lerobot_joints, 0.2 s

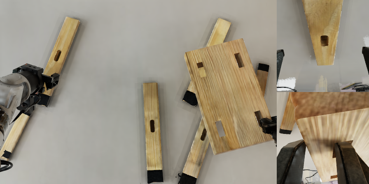R joints -114 -108 130 -11 -77 -41 -9, 259 -276 125, 49 20 -85, -17 98 13, 21. L joints -87 55 -118 32 70 -28 12, 401 204 71, 50 -18 -85, 35 94 0, 57. Camera 91 0 948, 28 -1 -96, -4 -100 0
{"right_j1.pos": -113.8, "right_j2.pos": -107.9, "right_j3.pos": 130.3, "right_j4.pos": -11.0, "right_j5.pos": -77.2, "right_j6.pos": -41.4, "right_j7.pos": -9.0, "right_grip.pos": 27, "left_j1.pos": -87.3, "left_j2.pos": 54.7, "left_j3.pos": -117.7, "left_j4.pos": 31.8, "left_j5.pos": 69.8, "left_j6.pos": -27.8, "left_j7.pos": 12.3, "left_grip.pos": 73}

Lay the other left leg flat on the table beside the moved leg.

{"right_j1.pos": -113.8, "right_j2.pos": -107.9, "right_j3.pos": 130.3, "right_j4.pos": -11.0, "right_j5.pos": -77.2, "right_j6.pos": -41.4, "right_j7.pos": -9.0, "right_grip.pos": 0, "left_j1.pos": -85.1, "left_j2.pos": 51.7, "left_j3.pos": -117.6, "left_j4.pos": 36.5, "left_j5.pos": 69.7, "left_j6.pos": -27.1, "left_j7.pos": 13.5, "left_grip.pos": 75}
